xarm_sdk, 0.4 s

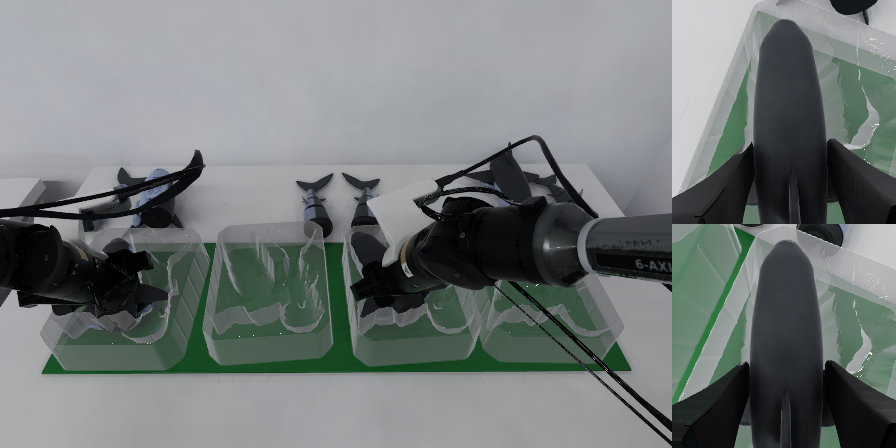R 361 -55 58, 50 14 -86, 41 -91 9, 49. L 353 323 52, 49 9 -87, 34 -93 10, 50. Camera 7 26 507, 72 -1 -70, -1 -100 0
right.set_servo_cartesian([361.2, -54.9, 57.9, 174.1, -30.6, 27.2])
right.set_gripper_position(476)
left.set_servo_cartesian([353.0, 322.6, 52.3, 173.6, -29.4, 23.2])
left.set_gripper_position(478)

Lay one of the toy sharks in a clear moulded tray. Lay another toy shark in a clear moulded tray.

right.set_servo_cartesian([359.7, -58.9, 49.3, 173.8, -29.4, 26.8])
right.set_gripper_position(620)
left.set_servo_cartesian([352.8, 321.3, 50.0, 173.1, -29.5, 23.2])
left.set_gripper_position(622)
